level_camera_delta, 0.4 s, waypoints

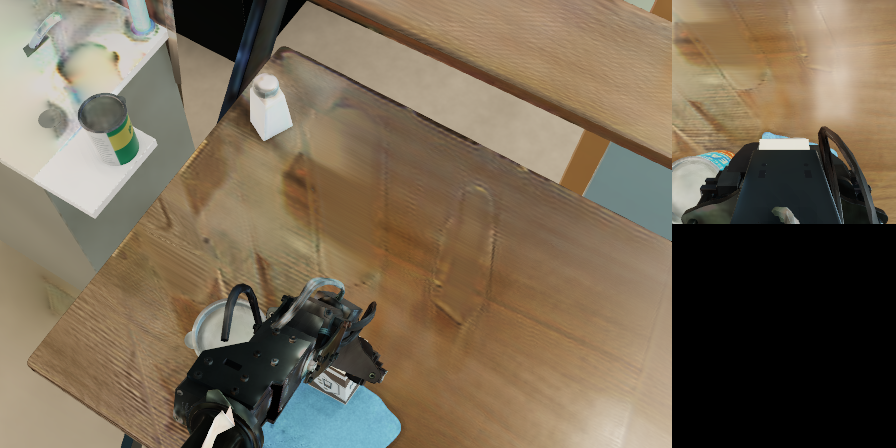R 1 656 227, 22 91 35, 84 0 -54, 39. Camera 765, 0 89 46, 100 0 0

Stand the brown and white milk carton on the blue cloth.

R487504463501488499461
